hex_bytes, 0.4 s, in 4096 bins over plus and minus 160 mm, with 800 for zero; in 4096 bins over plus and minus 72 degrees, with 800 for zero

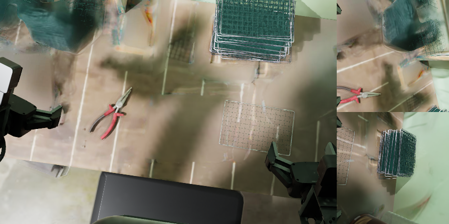R 273 726 57, 3 57 82, 100 -3 -1, 107. L -277 731 152, 24 83 51, 89 1 -45, 107. Camera 907, 0 99 16, 100 0 0

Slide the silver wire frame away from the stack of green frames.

7C27C092F7F57C16B44C57918C58B97E982481D0AE
